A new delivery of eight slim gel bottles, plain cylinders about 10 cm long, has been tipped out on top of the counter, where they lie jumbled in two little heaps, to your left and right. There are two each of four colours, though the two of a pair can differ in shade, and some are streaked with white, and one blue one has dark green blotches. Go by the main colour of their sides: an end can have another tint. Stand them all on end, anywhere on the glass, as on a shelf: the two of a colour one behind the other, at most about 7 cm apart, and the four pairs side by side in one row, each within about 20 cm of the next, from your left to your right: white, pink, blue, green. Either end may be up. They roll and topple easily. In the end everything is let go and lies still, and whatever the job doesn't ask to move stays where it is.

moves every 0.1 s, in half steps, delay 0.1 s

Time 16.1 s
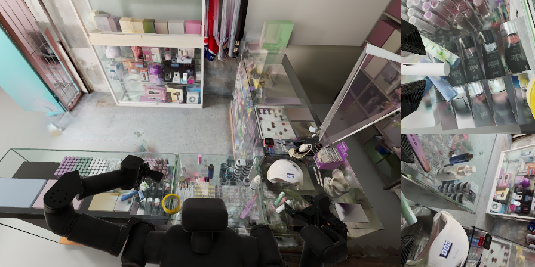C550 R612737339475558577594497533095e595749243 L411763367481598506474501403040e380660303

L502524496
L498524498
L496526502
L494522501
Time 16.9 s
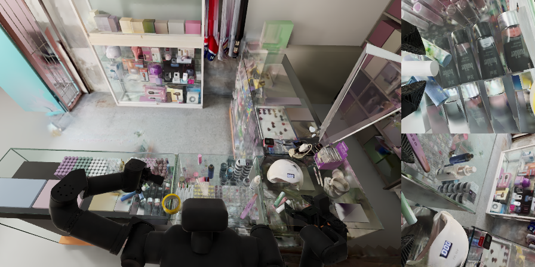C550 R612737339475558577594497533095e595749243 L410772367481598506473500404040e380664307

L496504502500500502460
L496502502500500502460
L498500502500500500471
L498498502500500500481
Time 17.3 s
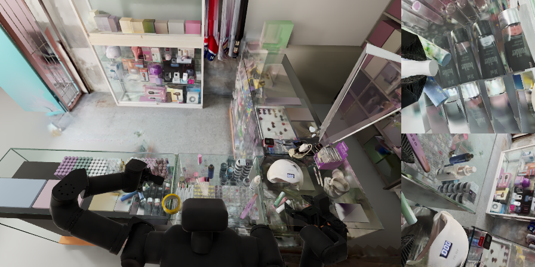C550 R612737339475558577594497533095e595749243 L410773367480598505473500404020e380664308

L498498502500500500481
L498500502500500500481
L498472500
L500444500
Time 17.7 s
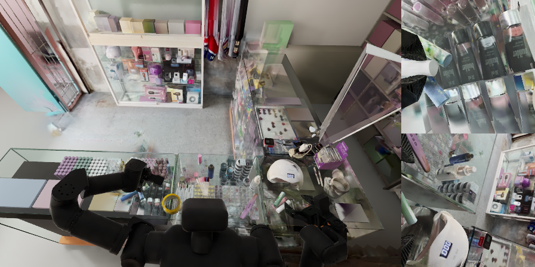C550 R612737339475558577594497533095e595749243 L410772367480598505473499404020e380664307

L529438485498500484490
L553448465495500470490
L560452458493500465490
L561450460493500465490
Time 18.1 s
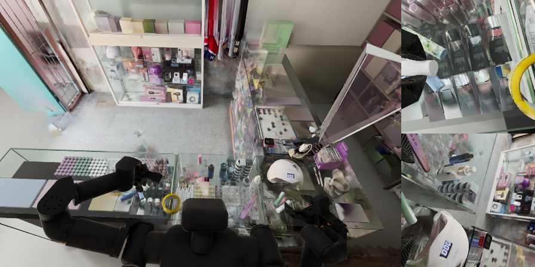C550 R612737339475558577594497533095e595749243 L416761361494600500473499404020e376664297

L559450462495500464490
L559450460495500464490
L532468479498500480490
L506486499
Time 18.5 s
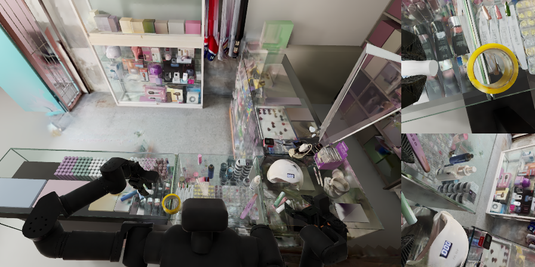C550 R612737339475558577594497533095e595749243 L428753352517598494473499404020e372669286

hold
hold
hold
L511502507502500496490e498510504
L535508529506494479490e491532509
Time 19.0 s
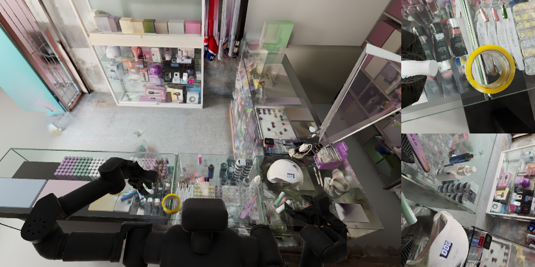C550 R612737339475558577594497533095e595749243 L428751352519598495474500404020e372669285

L564514560510486459490e485564515
L587514588513480443490e484592524
L601510609514474430490e491614531
L604506623511466423490e501628534
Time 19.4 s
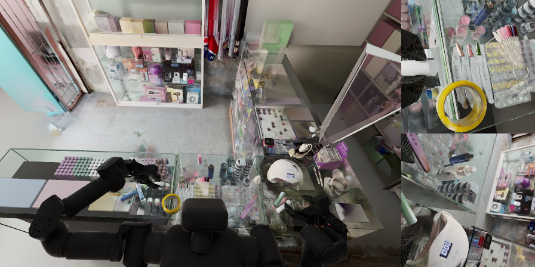C550 R612737339475558577594497533095e595749243 L444753367550586508487516402020e370685289

L601500633509460421490e514634539
L587502636505456425490e528634542
L574510626500456432490e540628538
L561520611494460440490e548612536
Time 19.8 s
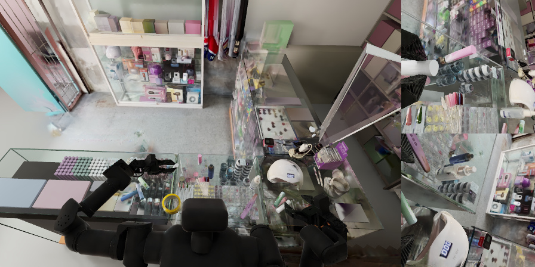C550 R612737339475558577594497533095e595749243 L464753396582546534528519406020e373711297

L549522594491464451490e549590532
L535524569491472467490e542566524
L522516538494484480490e525538514
L507504515499494492490e511514505
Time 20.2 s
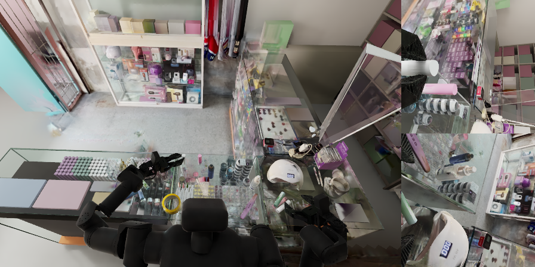C550 R612737339475558577594497533095e595749243 L473757413583522552553502415020e382728302

L500502504
hold
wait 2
L498506502498500498490
L498514502
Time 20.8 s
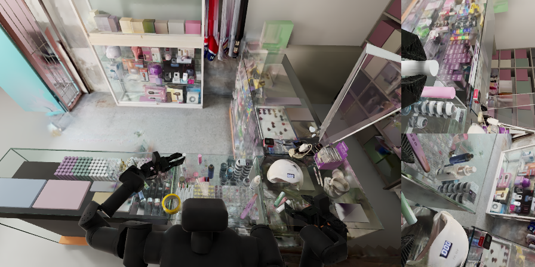C550 R612737339475558577594497533095e595749243 L474757414582520553554501416020e383730303

L500516500
L502516498
L502510498
L500508498
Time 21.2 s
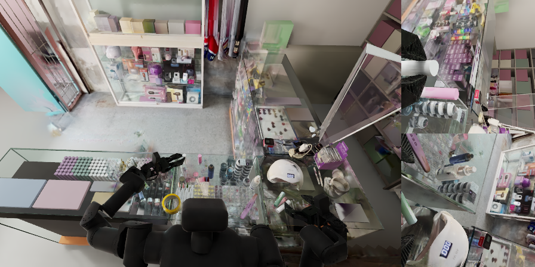C550 R612737339475558577594497533095e595749243 L474759414582520553554500416020e384731303

L500506498498500500521
L500506498498500500521
L500506498500500500518
L500504498500500500508
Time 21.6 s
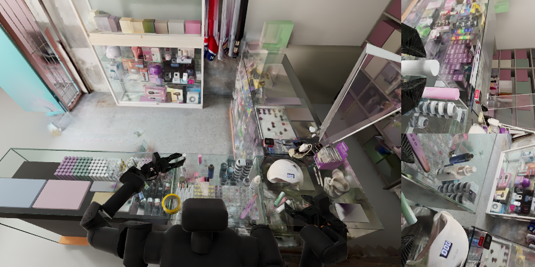C550 R612737339475558577594497533095e595749243 L474760414582520553554500416035e384731303

L500504498
hold
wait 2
L481460488
L459418474
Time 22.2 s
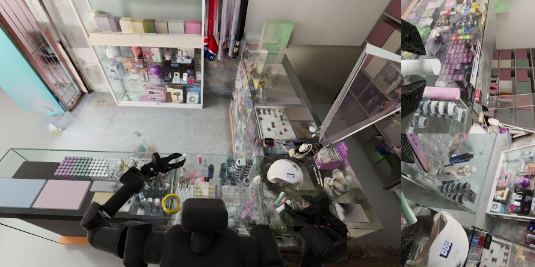C550 R612737339475558577594497533095e595749243 L474760414582520553554500416039e384731303

L468404485
L491422495
L502454500
L500478502
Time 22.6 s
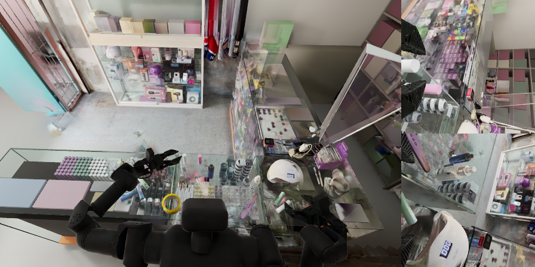C550 R612737339475558577594497533095e595749243 L469744411582520553554499416039e377720300

hold
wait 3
L498498498502502502500e498498500
L491502493505504510500e494488497
L484504483512508519500e487476491
